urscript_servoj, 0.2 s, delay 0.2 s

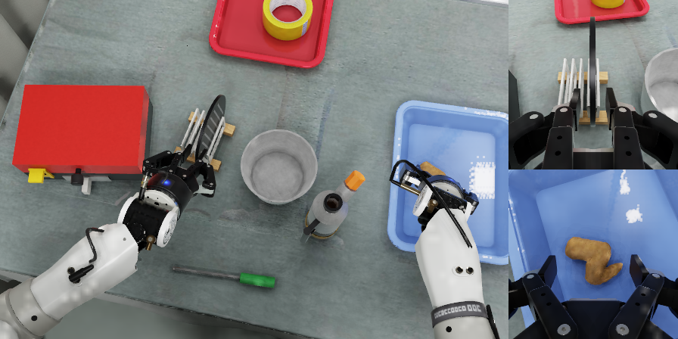R joints -35 -21 37 -53 40 26 37, 531 -332 46, 56 -15 -81, -26 -97 1, 80. L joints -17 20 -42 -101 -67 35 -43, 452 132 135, 81 -11 -58, -14 -99 0, 27. Camera 156 -42 1052, 30 6 -95, 21 -98 0
servoj([-0.6123, -0.3649, 0.6448, -0.9278, 0.7027, 0.4622, 0.6477]) # right
rq_move(24) # right
servoj([-0.2922, 0.3557, -0.7400, -1.7579, -1.1694, 0.6159, -0.7491]) # left
rq_move(176) # left

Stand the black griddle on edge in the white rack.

servoj([-0.7422, -0.2445, 0.6489, -0.5558, 0.6878, 0.3002, 0.5240]) # right
rq_move(37) # right
servoj([-0.1216, 0.5344, -0.6407, -1.9457, -1.1087, 0.6254, -0.6686]) # left
rq_move(255) # left
